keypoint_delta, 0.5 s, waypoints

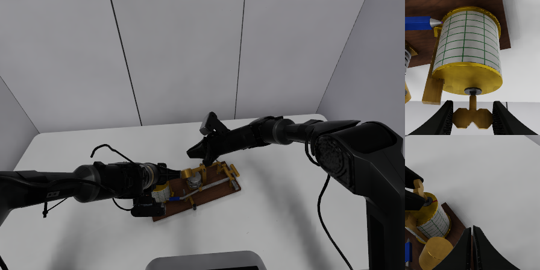R -39 509 464, -85 51 13, 24 16 96, 0. L -142 525 401, 1 76 65, -100 1 1, 35. Camera 635, -1 69 73, 100 1 0

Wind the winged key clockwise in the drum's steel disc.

R500500500 L496500497511499500486500501
